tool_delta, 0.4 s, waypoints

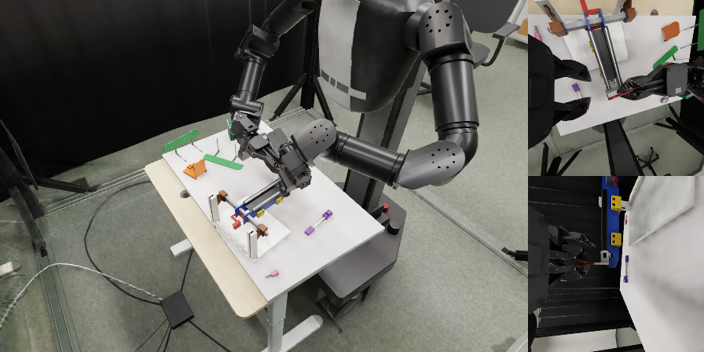R 74 803 841, 66 27 -70, 72 2 69, 4. L 99 801 754, 9 89 45, 90 -27 36, 38. Camera 964, 0 70 72, 100 0 0

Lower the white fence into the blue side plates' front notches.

R507499502500500500496 L500500500500500500501
